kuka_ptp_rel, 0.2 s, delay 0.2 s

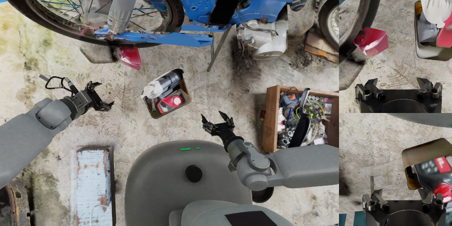R joints -2 46 -88 127 -93 -16 -72, 335 -76 250, 62 16 -77, -16 98 8, 79. L joints -22 -20 107 -88 -56 0 13, 425 352 177, 37 -36 -86, -81 -57 -11, 86. Camera 298 201 1021, 5 -13 -99, 0 -99 13

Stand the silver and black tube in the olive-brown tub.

R: PTP_REL {A1 -6.45, A2 -4.22, A3 2.14, A4 -1.75, A5 -4.95, A6 -3.93, A7 -1.70}
R: GRIP(79.9)
L: GRIP(86.9)
